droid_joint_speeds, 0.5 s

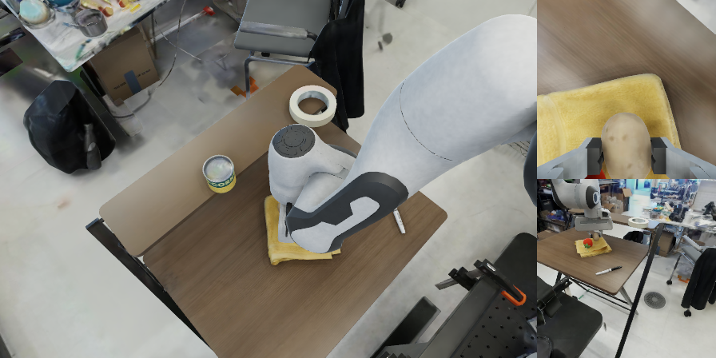R joints 1 50 6 -113 -18 161 24, 564 90 63, -1 -2 -100, 69 -73 1, 36. Camera 349 324 812, 36 -29 -89, -64 -77 -1

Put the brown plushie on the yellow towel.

[-0.01, 0.00, 0.01, 0.00, 0.02, 0.00, -0.03, 0.60]
